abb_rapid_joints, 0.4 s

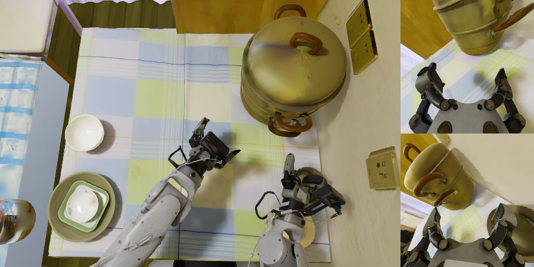R joints -106 -90 82 -104 -49 19 -24, 417 -275 132, 92 -37 -11, -36 -72 -59, 120. L joints 71 -82 -51 -82 95 -1 -7, 503 -49 135, 79 -58 -23, -62 -73 -29, 120. Camera 303 -4 853, 27 3 -96, 0 -100 -3
T_ROB_R: MoveAbsJ [-106.2,-90.0,82.0,-103.9,-49.2,18.7,-23.7], vmax, fine, tool0;
T_ROB_R: g_MoveTo 120.1;
T_ROB_L: MoveAbsJ [70.6,-82.5,-50.7,-81.7,94.6,-1.3,-6.8], vmax, fine, tool0;
T_ROB_L: g_MoveTo 119.6;

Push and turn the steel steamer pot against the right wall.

Stop;
